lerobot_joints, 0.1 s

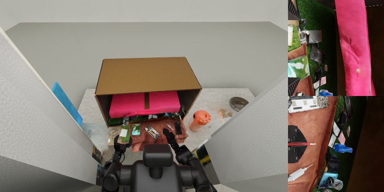R joints 20 -24 12 -119 -10 24 1, 464 -161 26, 84 30 -44, 38 -92 11, 4. L joints 48 13 10 -142 13 15 -3, 369 241 135, 95 -12 -29, -13 -99 -1, 108. Camera -93 61 1262, 64 0 -77, -1 -100 0
{"right_j1.pos": 19.8, "right_j2.pos": -23.8, "right_j3.pos": 12.1, "right_j4.pos": -118.6, "right_j5.pos": -10.4, "right_j6.pos": 23.6, "right_j7.pos": 1.1, "right_grip.pos": 4, "left_j1.pos": 47.9, "left_j2.pos": 12.7, "left_j3.pos": 9.7, "left_j4.pos": -142.0, "left_j5.pos": 13.1, "left_j6.pos": 15.4, "left_j7.pos": -3.4, "left_grip.pos": 100}

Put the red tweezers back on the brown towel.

{"right_j1.pos": 19.9, "right_j2.pos": -21.8, "right_j3.pos": 9.8, "right_j4.pos": -117.5, "right_j5.pos": -13.8, "right_j6.pos": 24.2, "right_j7.pos": 1.5, "right_grip.pos": 0, "left_j1.pos": 47.9, "left_j2.pos": 12.7, "left_j3.pos": 9.7, "left_j4.pos": -142.0, "left_j5.pos": 13.1, "left_j6.pos": 15.4, "left_j7.pos": -3.4, "left_grip.pos": 100}
